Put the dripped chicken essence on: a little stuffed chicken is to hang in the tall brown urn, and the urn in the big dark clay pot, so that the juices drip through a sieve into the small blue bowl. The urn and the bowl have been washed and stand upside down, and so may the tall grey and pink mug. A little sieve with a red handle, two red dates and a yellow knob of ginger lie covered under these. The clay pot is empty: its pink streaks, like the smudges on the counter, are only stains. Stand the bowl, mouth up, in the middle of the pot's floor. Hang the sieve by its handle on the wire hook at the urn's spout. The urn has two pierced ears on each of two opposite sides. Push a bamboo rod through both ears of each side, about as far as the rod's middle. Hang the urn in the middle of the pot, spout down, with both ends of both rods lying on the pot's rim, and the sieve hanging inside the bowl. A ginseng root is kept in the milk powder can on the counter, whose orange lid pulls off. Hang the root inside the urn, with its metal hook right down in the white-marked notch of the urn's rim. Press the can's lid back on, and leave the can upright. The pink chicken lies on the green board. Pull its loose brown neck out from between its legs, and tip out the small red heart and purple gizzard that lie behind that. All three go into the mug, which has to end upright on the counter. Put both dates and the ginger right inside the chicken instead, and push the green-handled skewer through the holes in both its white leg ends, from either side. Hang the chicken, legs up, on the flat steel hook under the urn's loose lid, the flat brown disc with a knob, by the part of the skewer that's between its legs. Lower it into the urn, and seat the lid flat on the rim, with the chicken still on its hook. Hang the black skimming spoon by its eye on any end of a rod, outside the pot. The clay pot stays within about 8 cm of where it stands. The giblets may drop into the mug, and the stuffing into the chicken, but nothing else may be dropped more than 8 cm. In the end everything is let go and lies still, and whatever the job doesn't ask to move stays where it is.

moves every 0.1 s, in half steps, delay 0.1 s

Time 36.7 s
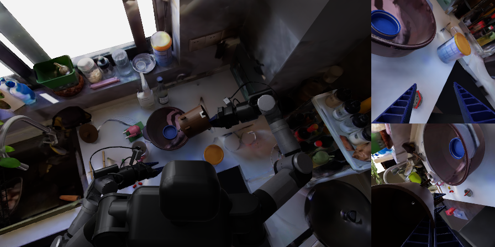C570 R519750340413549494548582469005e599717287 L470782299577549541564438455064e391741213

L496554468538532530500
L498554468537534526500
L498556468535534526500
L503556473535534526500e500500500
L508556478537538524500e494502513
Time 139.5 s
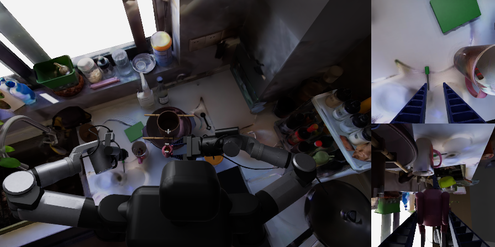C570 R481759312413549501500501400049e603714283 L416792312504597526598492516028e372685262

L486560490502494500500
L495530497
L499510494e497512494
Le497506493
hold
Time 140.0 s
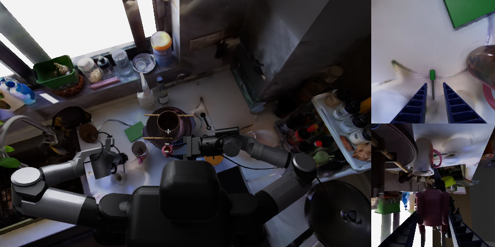C570 R481759312413549501500501400049e603714283 L414803310504596527598491518028e372690265

hold
hold
hold
hold
L498520500
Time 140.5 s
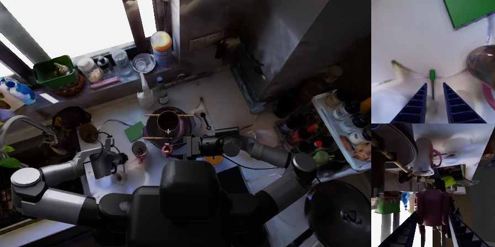C570 R481759312413549501500501400049e603714283 L414803310504596527598491518028e372691265

L498538500
L502546498
L500542498
L500534498
L499530496
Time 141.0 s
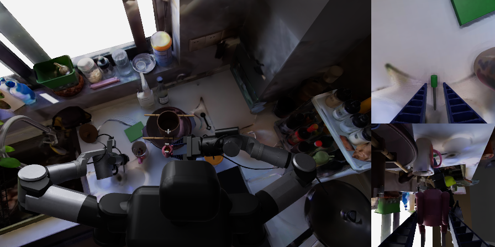C570 R481759312413549501500501400049e603714283 L413811311503596528598491518028e372696267

L502522498
L502514498
L502506500500502498472
L502504500500502498472
L500502498498500500485
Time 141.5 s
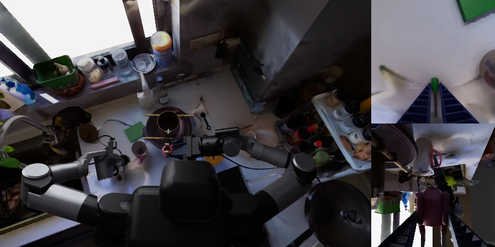C570 R481759312413549501500501400049e603714283 L414815311504596527598491518014e372699269

L500502498498500500490
L500500500500500500490
L500500500500500500490
hold
hold
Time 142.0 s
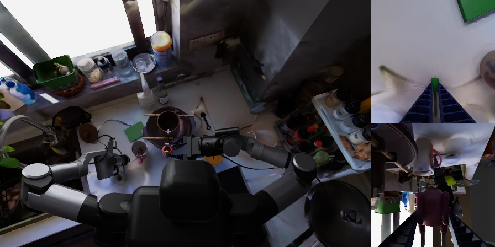C570 R481759312413549501500501400049e603714283 L414815311504596527598491518011e372699269

hold
hold
L500484500
L500468500
L505436505
L510414508502504500490
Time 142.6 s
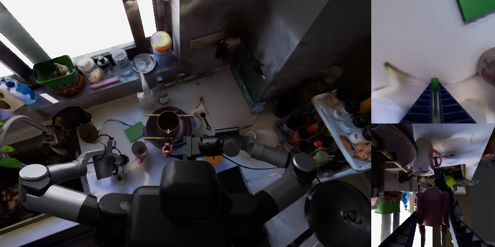C570 R481759312413549501500501400049e603714283 L413810310504597526598491519011e372696267

L522402518502506502490
L528398521500506502490
L544400530500508502490
L550404538500508502490
L565412543502508502490
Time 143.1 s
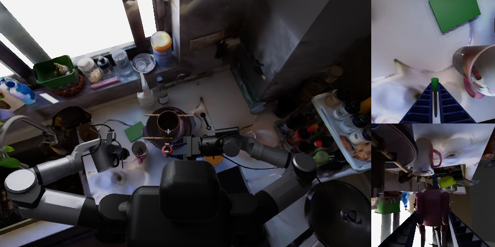C570 R481759312413549501500501400049e603714283 L419787313503597523599494515011e373686265

L568418546502508502490
L574426549500508502490
L575428553500506502490e535522579
L581434552502506502490e546524583
L584438549502506500490
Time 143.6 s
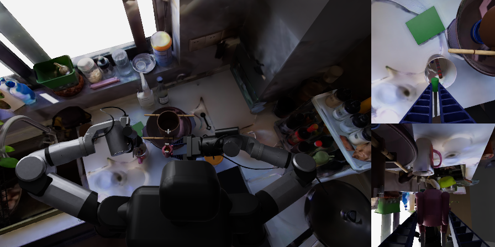C570 R481759312413549501500501400049e603714283 L437768323502598521600496509011e381687281

L586442549500506500490
L588444549500506502490
L590448546498506502490
L592450544498506500490
L591454532500504500490
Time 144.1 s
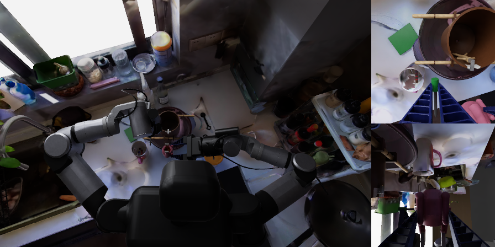C570 R481759312413549501500501400049e603714283 L460755334501598519600498503011e399688300

L593456519500504502490
L572466507
L549476501500502500490
L522488500e521478502
L508496500e508482499
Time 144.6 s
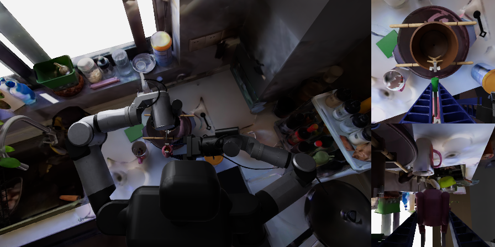C570 R481759312413549501500501400049e603714283 L477747337501598518600499499011e416685308

L499498504
hold
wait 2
L501498496
L500500492
L500500490502500500490
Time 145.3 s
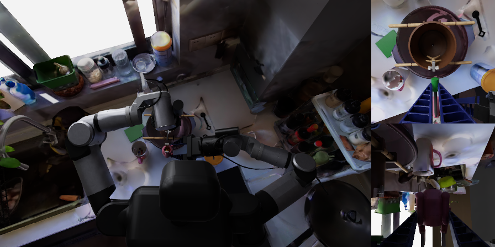C570 R481759312413549501500501400049e603714283 L478747337501598518600499499011e417683308

L502500487e495480493
L501500486e497476493
L498500490
L498500490
L500500488
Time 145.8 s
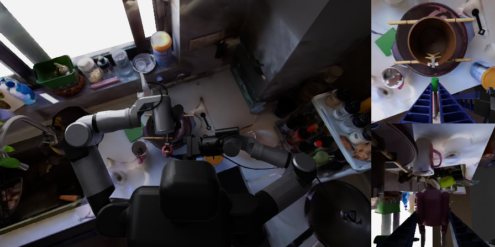C570 R481759312413549501500501400049e603714283 L478747334501598519600499499011e416680307

L500500490
L502500489
L502500487e499484494
L502498489e499482492
L498498490
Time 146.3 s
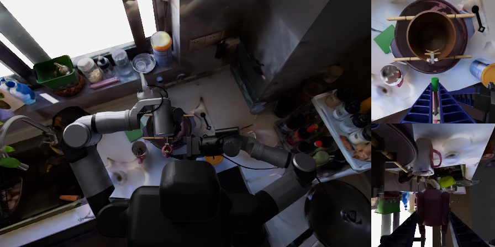C570 R481759312413549501500501400049e603714283 L478747331501598519600499499011e415679306

L500500488
L500500488
L500500488
L501500486
L502500487
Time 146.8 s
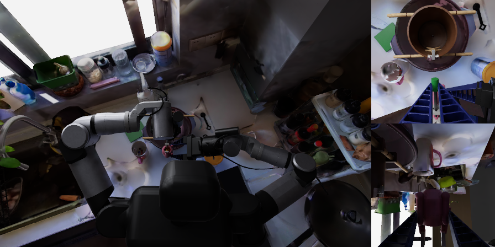C570 R481759312413549501500501400049e603714283 L477747328501598519600499500011e414677305

L502498487
L500498488
L500498488
L502500487
L501500486
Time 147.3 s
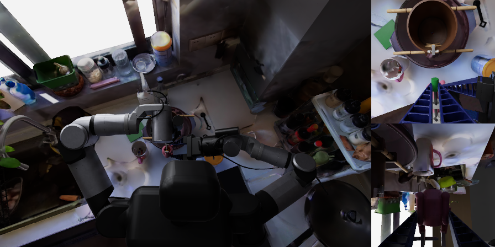C570 R481759312413549501500501400049e603714283 L477747326501598519600499500011e414677305

L501500486
L502498487
L502498487
L500498488
L500500488
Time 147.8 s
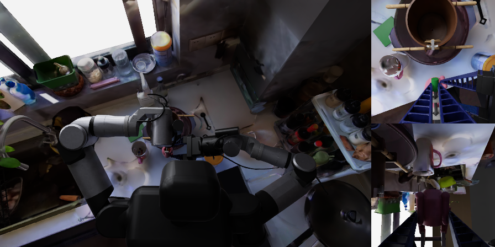C570 R481759312413549501500501400049e603714283 L477747323501598519600499500011e414676305

L502500487
L500500492500502500514
L501498496502502500514
L502498498500500500512
hold
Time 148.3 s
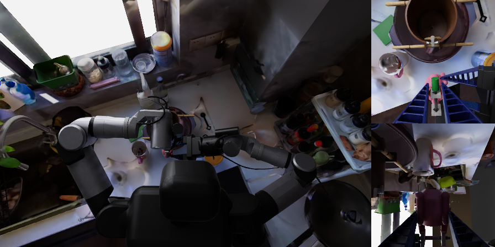C570 R481759312413549501500501400049e603714283 L477747321501598519600499499023e413676304

hold
hold
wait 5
L499484504
L500466508
L488460533506486497500
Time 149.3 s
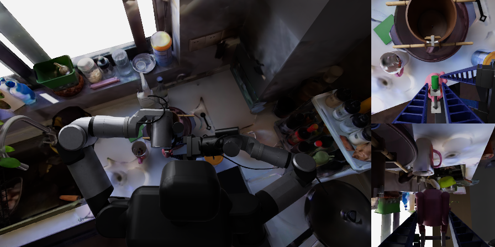C570 R481759312413549501500501400049e603714283 L477745321501598519600500499024e413675304

L475462551509476494500
L454492570513462493500
L440520580517452493500
L426544575515452493506
L425552569515454493506
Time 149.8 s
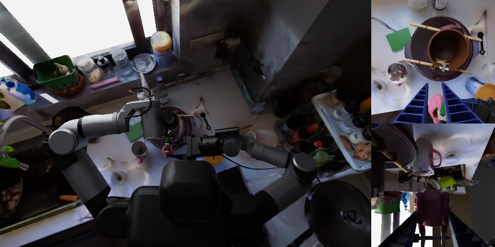C570 R481759312413549501500501400049e603714283 L467742337499595530596492528026e406675301

L418558560515456495505
L414558553515456495500
L410560543514458497500
L407560538514460497500
L404560530516462497505e457540476
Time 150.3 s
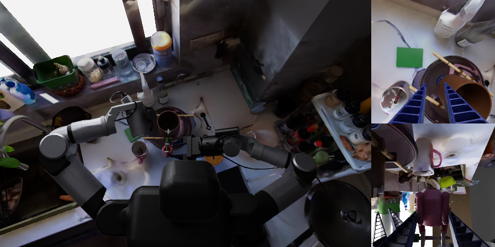C570 R481759312413549501500501400049e603714283 L446756352489590542577481561031e396682296

L401560525516464499505e456542474
L403560514516466499505
L400558509516468499500
L396558499516470501500
L395558495516470501500
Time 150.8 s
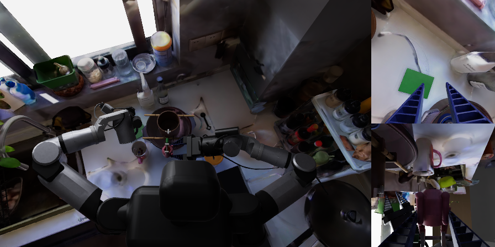C570 R481759312413549501500501400049e603714283 L421769359475582552554467578038e386690289

L397558485514474501505
L396556479515474503505
L396554468517476503506e467530453
L399554462516480501500e468528449
L401554451514482501500
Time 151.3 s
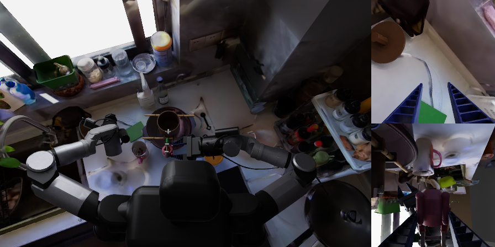C570 R481759312413549501500501400049e603714283 L395782355461572558536454581044e378696279

L405552449513484502500
L409554438511488502500
L412554431513490502500
L434546439508492500500
L452536452502494500500
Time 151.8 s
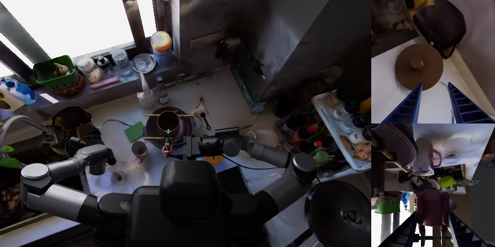C570 R481759312413549501500501400049e603714283 L373794343454563562526443578045e372698268

L478516478
L490508488
hold
hold
L492512510
L483522519
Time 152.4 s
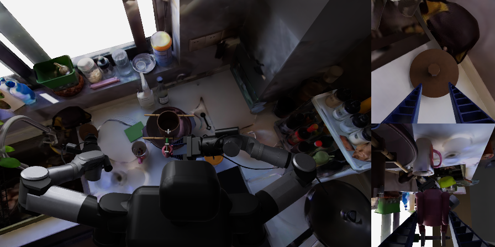C570 R481759312413549501500501400049e603714283 L368797339453563562525442578045e372699266

L480526524
L478526522
L479524520
L479522520
L485516515
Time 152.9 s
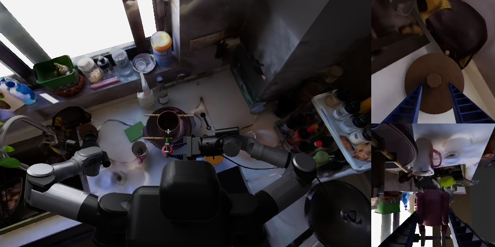C570 R481759312413549501500501400049e603714283 L364803345453563562525442578045e373704269

L489512508
L494506503500500502460
L498504498500500500460
L499502496500500500469
L500500498500500500479
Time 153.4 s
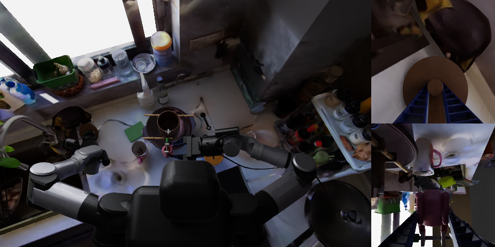C570 R481759312413549501500501400049e603714283 L362805347453562562525442577022e373706271

L498500498500500500479
L500500498500500500479
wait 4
R515488514500506500490 L500484500
R530474529500514500490 L500470500
R554454551500526500490 L501440506
R569442562500532500490 L506422509502504500490
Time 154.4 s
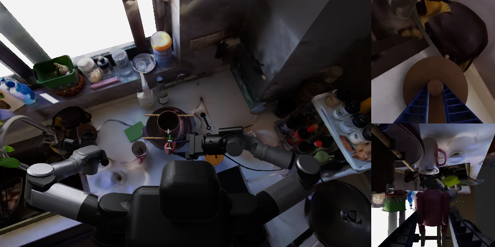C570 R485755317413549507492500400049e605711280 L362801345452563562525442578022e373702269

R559450552502526500490 L519406517502508500490
R541464535502518502490 L536406518502512498490
R519484515500508502490 L557402524501516496490
R505496507 L567406520499518496490
L583410521502520498490
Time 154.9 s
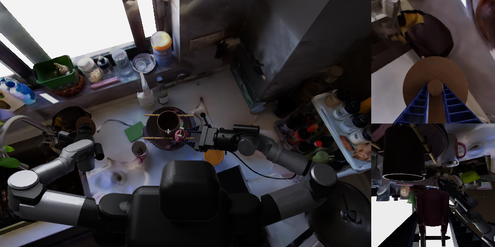C570 R496747326415548522476501403049e611701272 L369779348458564565531443576022e372688262

L589418518500520498490
L596424515498522498490
L596424515498522500490
L601430508498524502490
L603430507498524502490
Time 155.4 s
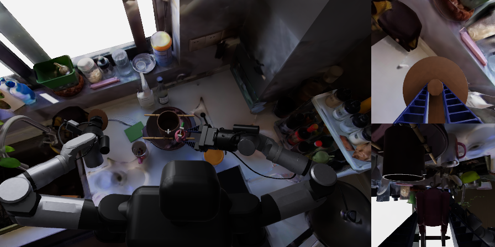C570 R496747326415548521476501403049e611701272 L391760350471567569544445571022e372681259

L604434501496526503490
L606434501499528504490
L605438497499528504490
L606440492497528505490
L606440488497530507490e513514550
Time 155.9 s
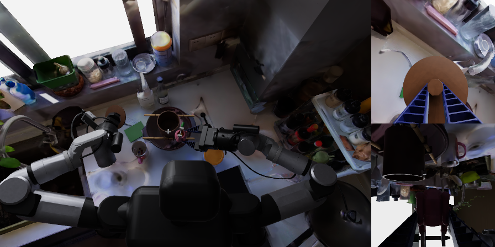C570 R496747326415548521476501403049e611701272 L417746349484569570561451562022e374680264

L605440486498532509490e517518560
L604446481498532509490
L606446478500534510490
L607448474498536513490
L604450470499538514490
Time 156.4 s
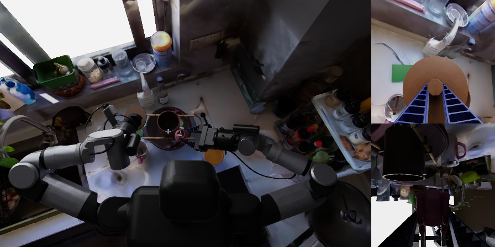C570 R496747326415548521476501403049e611701272 L443733343498572570580460544022e381682280

L604450468499540516490
L603454464499542518490
L603460464500548522490
L561476480503530514490
L520490496503508504490
